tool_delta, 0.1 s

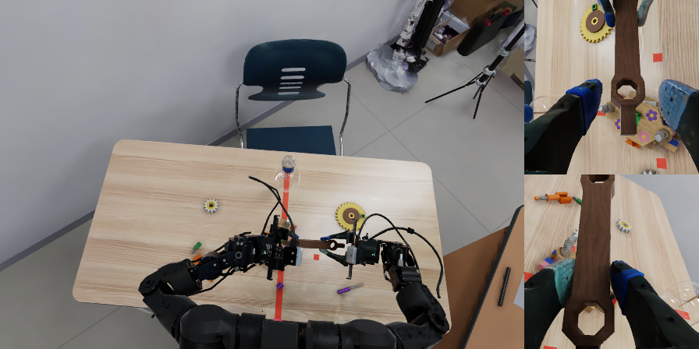R 181 1048 291, -96 21 20, 9 -44 89, 22. L 98 997 274, 73 64 25, -11 46 -88, 40. Camera 1249, 1 90 44, 100 -1 0

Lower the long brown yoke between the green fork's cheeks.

R500500500500500500478 L500500500500500500501
